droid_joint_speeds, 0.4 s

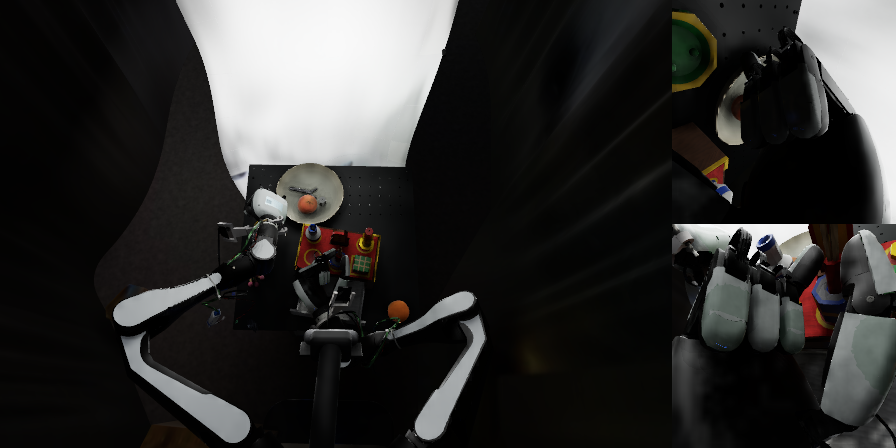R joints -46 -99 46 -133 -76 -59, 388 0 139, 84 -48 -24, -50 -87 0, 16, tips 41 92 67, 43 53 74, 23 76 1, 39 72 -12, 53 71 -25. L joints 24 -64 59 84 46 -7, 495 216 65, 0 -4 -100, 99 -14 0, 86, tips 29 -129 78, 32 -18 89, 15 -76 10, 30 -76 -4, 44 -76 -15. Camera 64 6 1184, 37 0 -93, 3 -100 1

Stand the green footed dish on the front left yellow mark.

[0.10, -0.02, -0.27, 0.14, -0.10, -0.16, 0.72, 0.000, 0.006, 0.001, 0.000, -0.002, 0.001, 0.000, 0.000, 0.000, 0.000, 0.000, 0.000, 0.000, 0.000, 0.000, 0.15, -0.14, 0.11, 0.15, 0.01, -0.20, 0.03, 0.000, 0.000, 0.000, 0.000, 0.000, 0.000, 0.000, 0.000, 0.000, 0.000, 0.000, 0.000, 0.000, 0.000, 0.000]
